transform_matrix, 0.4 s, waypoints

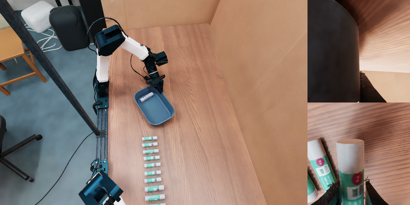R 247 -503 57, 2 -3 -100, -20 -98 2, 22. L 343 207 58, 28 -70 -66, 87 47 -13, 4. Camera 242 -423 1034, 5 50 -87, 99 -10 -1
right matrix: 0.979 -0.201 0.025 0.247 -0.201 -0.979 -0.025 -0.503 0.029 0.020 -0.999 0.057; gripper: 0.022
left matrix: -0.397 0.874 0.280 0.343 0.538 0.469 -0.700 0.207 -0.743 -0.127 -0.657 0.058; gripper: 0.004

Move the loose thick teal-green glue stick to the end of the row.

right matrix: 0.997 0.006 0.071 0.251 0.005 -1.000 0.015 -0.496 0.071 -0.015 -0.997 0.022; gripper: 0.016
left matrix: -0.407 0.874 0.266 0.340 0.547 0.466 -0.696 0.207 -0.732 -0.137 -0.667 0.054; gripper: 0.000
